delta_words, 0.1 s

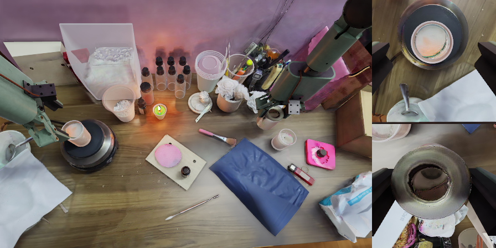R 282 525 283, 1 100 -1, -100 1 2, 57. L -256 429 197, 12 99 5, 39 0 -92, 69. Camera 626, 5 91 42, 100 -5 0

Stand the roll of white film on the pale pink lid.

R left 7 up 11 near 2 tipaway 0 close 5 L right 0 open 1
